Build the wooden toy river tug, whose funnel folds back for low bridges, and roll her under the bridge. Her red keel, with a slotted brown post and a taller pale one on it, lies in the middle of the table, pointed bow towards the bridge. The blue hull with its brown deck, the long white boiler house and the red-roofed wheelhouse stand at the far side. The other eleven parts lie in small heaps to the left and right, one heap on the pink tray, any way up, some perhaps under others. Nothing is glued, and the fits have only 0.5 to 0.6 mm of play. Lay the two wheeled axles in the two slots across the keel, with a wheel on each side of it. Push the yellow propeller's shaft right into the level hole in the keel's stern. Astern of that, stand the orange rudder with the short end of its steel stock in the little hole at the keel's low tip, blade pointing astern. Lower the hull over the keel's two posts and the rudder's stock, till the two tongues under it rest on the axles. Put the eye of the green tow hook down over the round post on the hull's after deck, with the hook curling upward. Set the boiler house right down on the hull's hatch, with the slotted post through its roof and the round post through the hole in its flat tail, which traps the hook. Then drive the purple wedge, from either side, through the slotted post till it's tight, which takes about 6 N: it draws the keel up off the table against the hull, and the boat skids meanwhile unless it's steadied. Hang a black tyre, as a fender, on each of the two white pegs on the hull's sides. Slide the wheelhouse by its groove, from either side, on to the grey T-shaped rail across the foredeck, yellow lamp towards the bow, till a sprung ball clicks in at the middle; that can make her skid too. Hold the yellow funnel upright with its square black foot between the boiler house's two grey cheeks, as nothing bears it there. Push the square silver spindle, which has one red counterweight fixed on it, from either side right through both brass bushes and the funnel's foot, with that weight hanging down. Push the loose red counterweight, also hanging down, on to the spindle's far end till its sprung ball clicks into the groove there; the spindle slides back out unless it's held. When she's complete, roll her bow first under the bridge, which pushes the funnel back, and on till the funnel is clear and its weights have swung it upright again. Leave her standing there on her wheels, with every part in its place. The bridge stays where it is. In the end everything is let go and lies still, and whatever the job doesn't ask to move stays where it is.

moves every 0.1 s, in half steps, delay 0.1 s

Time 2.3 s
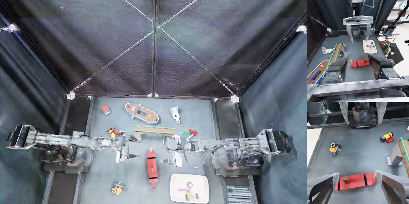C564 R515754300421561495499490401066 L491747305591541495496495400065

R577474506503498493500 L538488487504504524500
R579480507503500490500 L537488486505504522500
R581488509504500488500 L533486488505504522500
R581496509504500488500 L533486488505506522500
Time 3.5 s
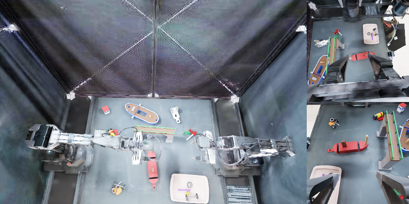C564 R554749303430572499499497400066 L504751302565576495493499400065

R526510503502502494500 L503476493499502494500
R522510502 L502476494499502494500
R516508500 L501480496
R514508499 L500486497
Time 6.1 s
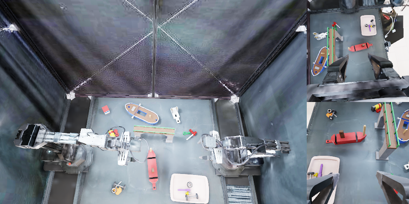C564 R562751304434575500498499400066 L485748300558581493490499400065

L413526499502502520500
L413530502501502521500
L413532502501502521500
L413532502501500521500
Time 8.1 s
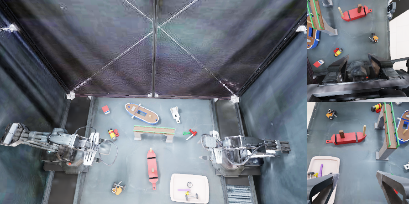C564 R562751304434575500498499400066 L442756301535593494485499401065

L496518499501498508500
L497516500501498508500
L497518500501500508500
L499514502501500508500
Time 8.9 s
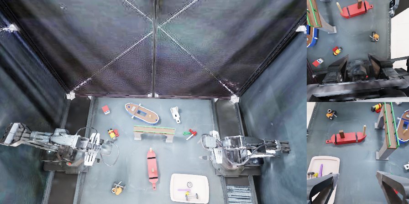C564 R562751304434575500498499400066 L441758301531595494486498401065

hold
L525506485499502507500
L549510468499504514500
L545504470500504510500
L549502462499506507500
L558502457498506509500
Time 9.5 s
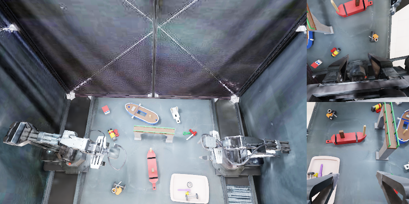C564 R562751304434575500498499400066 L447761298522597494484497401065

L562504452498506509500
L561508449498506509486
L561512447498506509486
L564516443498506509493
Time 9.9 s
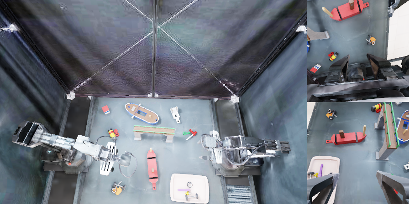C564 R562751304434575500498499400066 L457765290514599493481496402056

L543506460
L538512459499502504500
L541522453499502507500
L545534444500506510500
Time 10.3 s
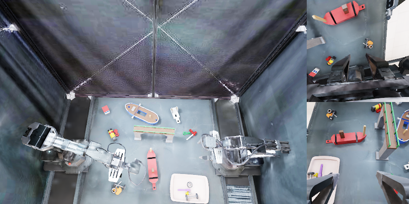C564 R562751304434575500498499400066 L464770283507600493480495402052

L535518456499504504500
L526526459501504506500
L522536456502504510500
L522548451503504513500
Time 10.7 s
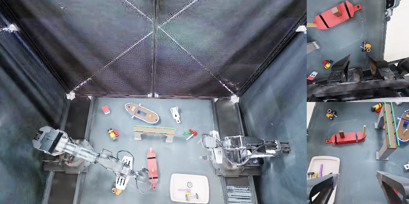C564 R562751304434575500498499400066 L469776277500600494478494403052

L516532459502504507500
L508534465502502507500
L503544464504504511500
L500552464504504514500
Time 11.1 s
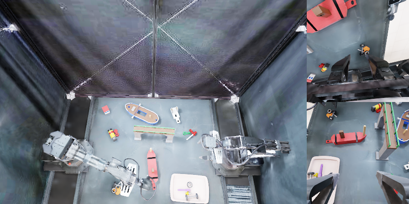C564 R562751304434575500498499400066 L471788270489599497476495403052

L501536467502504510500
L497528475502502507500
L495522481502500504500
L495518483502502504500
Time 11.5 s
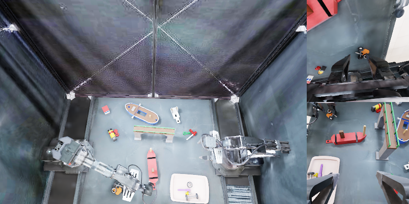C564 R562751304434575500498499400066 L470797266481598501474496403052

L497512485502502504500
L500508484
L500502487500500500500
L500500487
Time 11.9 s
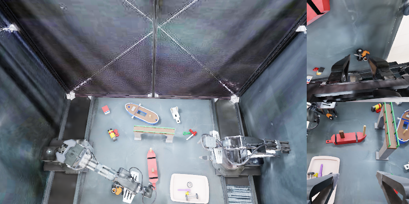C564 R562751304434575500498499400066 L469803265476597503474496404052

L500498487500500500500
L500500487
L501498486500502500500
L502492488
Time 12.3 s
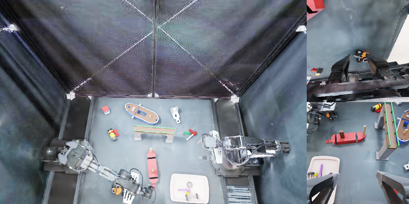C564 R562751304434575500498499400066 L468805264473596504474497403052

L506486489
L505484491
L506484492
L506482492498500493500
L503482493
L503482493
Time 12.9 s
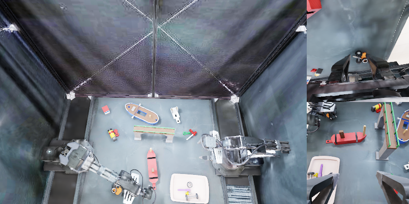C564 R562751304434575500498499400066 L468807264472596505474497404052

L505484494
L504488498
L503492500
L501496498
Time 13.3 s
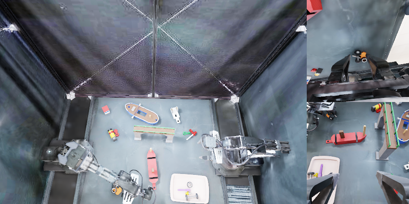C564 R562751304434575500498499400066 L468805263474597504474497404052

hold
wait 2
L496512502
L492528504502502501500
L485538506
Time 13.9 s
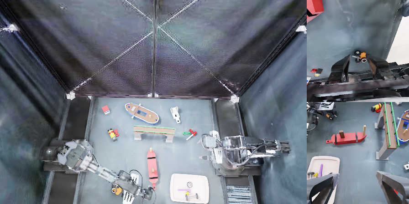C564 R562751304434575500498499400066 L469805262476597503474497404052

L479546506502502504500
L481544508503502505500
L482540506502502507500
L484530507502502507500
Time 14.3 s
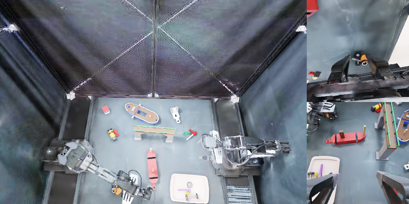C564 R562751304434575500498499400066 L468809263477597503473497404052

L487524507502502507500
L488520508502502507500
L489518507503502505500
L488518506503502505460
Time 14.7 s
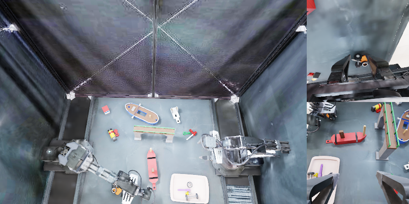C564 R562751304434575500498499400066 L467810263477597503473497404052

L488518506502500507460
L491512505502500504462
L493510505502500504471
L495508503502500504471
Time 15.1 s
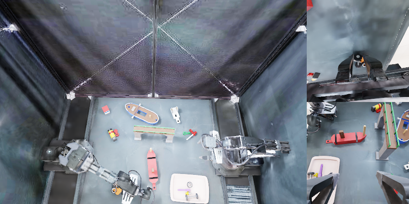C564 R562751304434575500498499400066 L467811263476597504473497404029

L495508503502500504471
L495488503
L495470503
L499452502
L507436498
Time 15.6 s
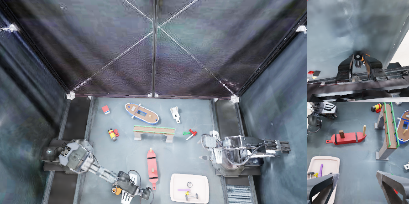C564 R562751304434575500498499400066 L465810264472596506473498404029

L512444494496500492490
L512462494496500492490
L511476496498500493490
L511480496497500495490
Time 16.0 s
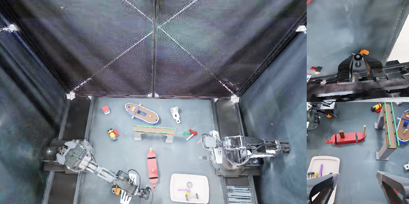C564 R562751304434575500498499400066 L464805264472596506472498404029

L512480494497500495490
L512480494497498495490
L510484498
L506490499
